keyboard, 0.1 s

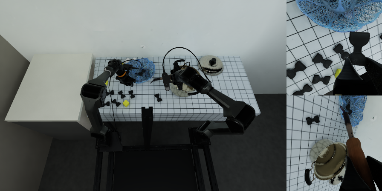R 157 713 484, -14 82 55, -21 -57 80, 30. L -113 887 542, 28 96 3, 90 -25 -35, 32. Camera 1008, -2 89 46, 100 2 0

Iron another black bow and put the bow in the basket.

R> d9 r3 s3 e1 x30 L> d3 f1 w10 q1 x32
